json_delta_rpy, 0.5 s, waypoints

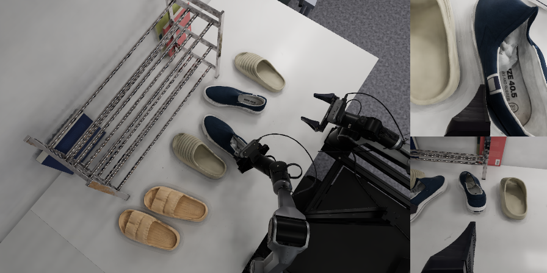R 170 -290 142, 93 5 -37, 9 -99 9, 100. L 283 -21 44, 63 -14 -76, -23 -97 0, 72. Camera 266 277 1193, 15 -22 -96, -82 -58 0

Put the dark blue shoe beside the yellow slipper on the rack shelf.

{"right": {"position": {"x": 0.0, "y": 0.0, "z": 0.1}}, "left": {"position": {"x": 5.5, "y": 8.1, "z": 65.7}, "rotation": {"roll": -0.3, "pitch": 0.4, "yaw": 0.1}, "grip": 0.31}}
